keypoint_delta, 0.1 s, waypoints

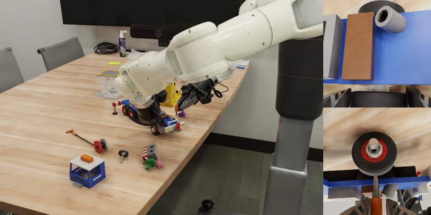R 56 444 1088, -70 52 -49, 55 -4 -83, 9. L -24 500 1029, 26 86 44, 58 23 -78, 46. Camera 529, 0 38 93, 100 1 0

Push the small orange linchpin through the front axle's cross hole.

R502512500500491492490494507 L500500500492497509507503489
